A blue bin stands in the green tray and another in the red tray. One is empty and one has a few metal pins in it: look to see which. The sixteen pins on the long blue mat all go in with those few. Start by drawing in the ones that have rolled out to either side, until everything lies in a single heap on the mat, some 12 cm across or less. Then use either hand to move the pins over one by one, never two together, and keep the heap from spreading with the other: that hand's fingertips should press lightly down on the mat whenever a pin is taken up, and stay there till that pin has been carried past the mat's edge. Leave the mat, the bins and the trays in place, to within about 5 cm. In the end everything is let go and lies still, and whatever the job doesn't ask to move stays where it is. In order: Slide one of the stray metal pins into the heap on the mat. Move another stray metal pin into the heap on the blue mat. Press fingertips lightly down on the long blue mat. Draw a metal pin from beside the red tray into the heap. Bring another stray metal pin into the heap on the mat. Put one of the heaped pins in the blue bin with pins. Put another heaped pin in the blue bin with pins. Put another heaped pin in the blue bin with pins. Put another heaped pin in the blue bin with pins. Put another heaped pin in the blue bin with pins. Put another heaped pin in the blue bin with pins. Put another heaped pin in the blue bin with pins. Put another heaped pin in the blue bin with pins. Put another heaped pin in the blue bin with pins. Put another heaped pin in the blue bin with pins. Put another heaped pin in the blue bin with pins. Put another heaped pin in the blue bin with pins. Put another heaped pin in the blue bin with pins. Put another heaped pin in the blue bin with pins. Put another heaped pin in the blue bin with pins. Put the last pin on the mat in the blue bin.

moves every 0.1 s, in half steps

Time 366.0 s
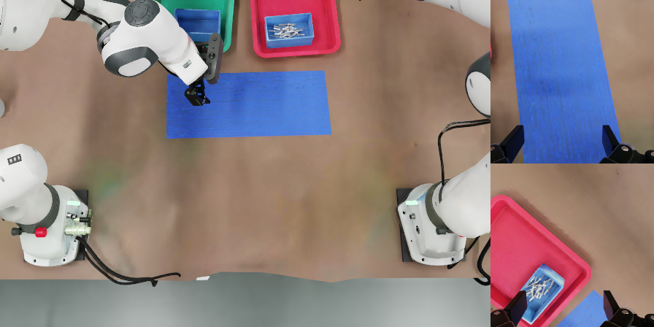C577 R568757422499600499571500429087e611652317 L477782366531595495485499401087e362658336

R515500490 L476502498505494512500
R514502492 L476502498505494512500
R514502492 L476502498505494512500
R514500492 L479502497503494511500
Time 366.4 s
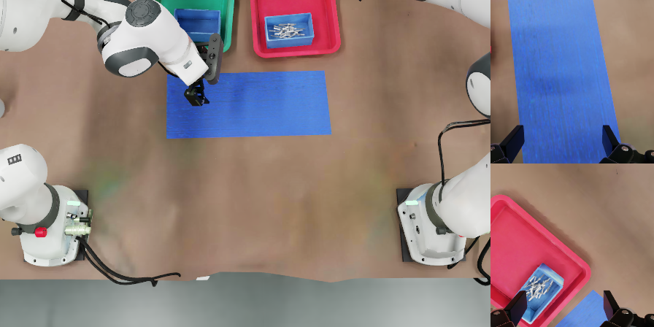C577 R568758422499600499571500430087e611652317 L476782365529596495487499401087e362657335

R514500492 L482502499504496509500
R513500493 L487502499503498506500
R513500493 L489502499
R513500493 L492504498
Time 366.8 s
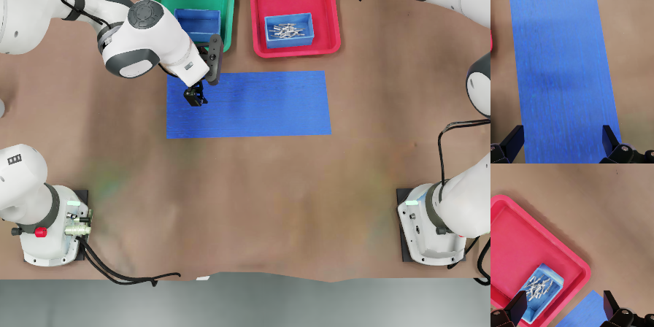C577 R568758422499600499571500430087e611652317 L475781366526597497488501401087e364656332

R513500493 L495504497
R513500493 L495504497
R511500492 L495504497
R506500494 L495504497
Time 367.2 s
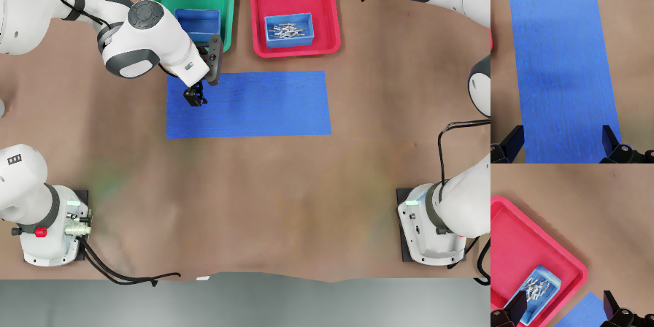C577 R570758421500600499571499430087e612652316 L474781366526597498488501401087e364656332

L495504497
L495504497
R496502503 L495504497
R496502503 L496502500
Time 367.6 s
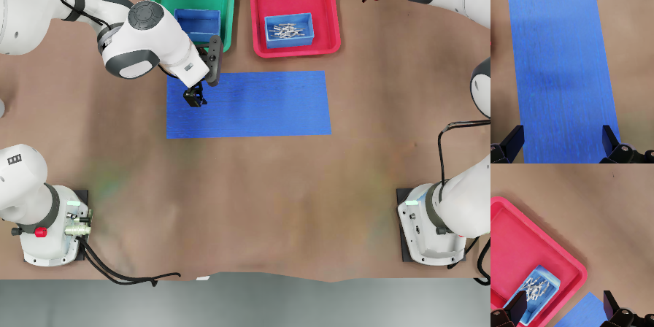C577 R570758421500600499571500430087e612651315 L474782365525597497488500401087e364656332

hold
hold
hold
hold
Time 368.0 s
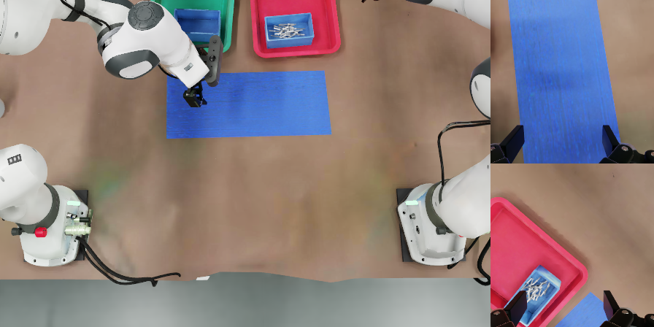C577 R570758421500600500571500429087e612651315 L474782365525597497488500401087e364656332

hold
hold
hold
hold
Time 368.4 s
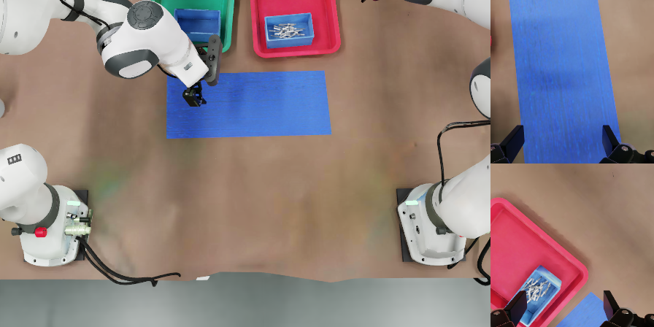C577 R570758421500600500570500429087e612651315 L474782365525597497488500401087e364656332

hold
hold
hold
hold
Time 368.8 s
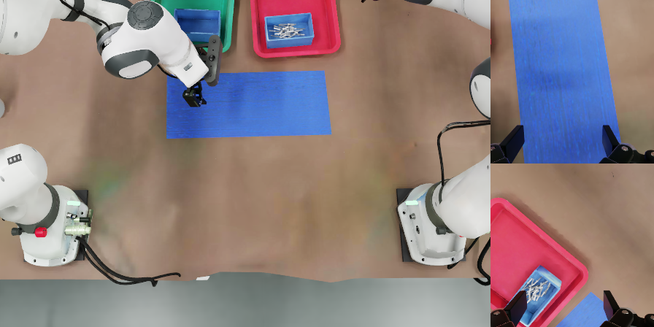C577 R570758421500600500570500429087e612651315 L474782365525597497488500401087e364656332

hold
hold
hold
hold
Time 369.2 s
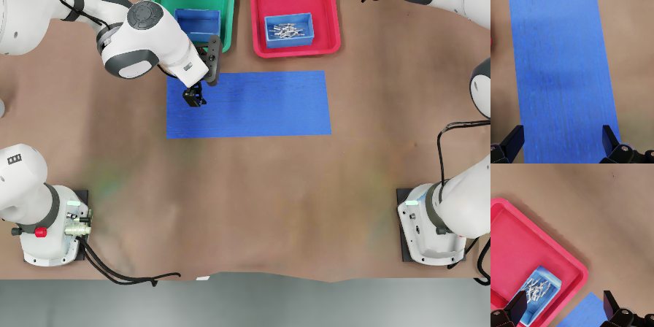C577 R570758421500600500570500429087e612651315 L474782365525597497488500401087e364656332

hold
hold
hold
hold
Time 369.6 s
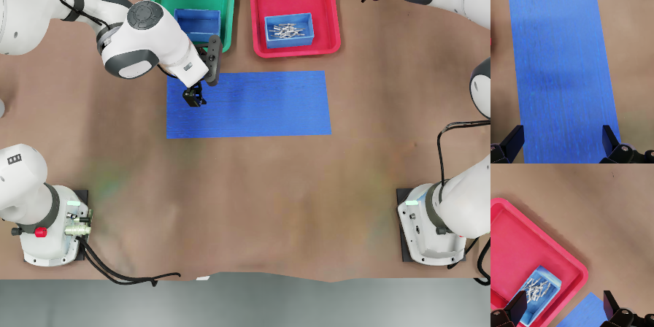C577 R570758421500600500570500429087e612651315 L474782365525597497488500401087e364656332

done
